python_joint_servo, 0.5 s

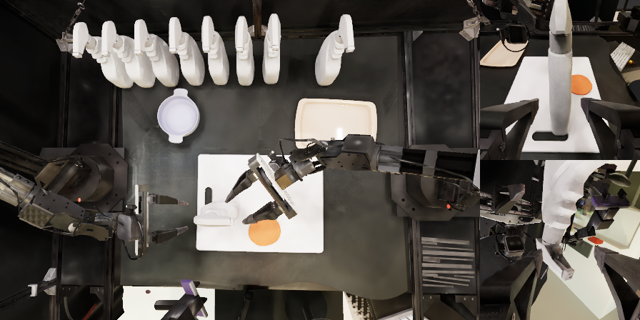R joints -11 6 32 112 46 30, -64 30 215, -54 81 -21, -75 -58 -31, 57. L joints -41 -30 66 96 37 -117, -86 163 169, 1 -91 -41, -100 -2 0, 49. Camera 2 -16 856, 7 7 -100, 1 -100 -7
right.servo_j([-0.199, 0.106, 0.552, 1.963, 0.808, 0.519])
right.gripper.move(0.057)
left.servo_j([-0.719, -0.516, 1.151, 1.683, 0.653, -2.045])
left.gripper.move(0.049)

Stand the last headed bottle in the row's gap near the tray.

right.servo_j([-0.148, -0.009, 0.562, 1.526, 0.560, 0.626])
right.gripper.move(0.058)
left.servo_j([-0.719, -0.514, 1.139, 1.677, 0.654, -2.044])
left.gripper.move(0.050)
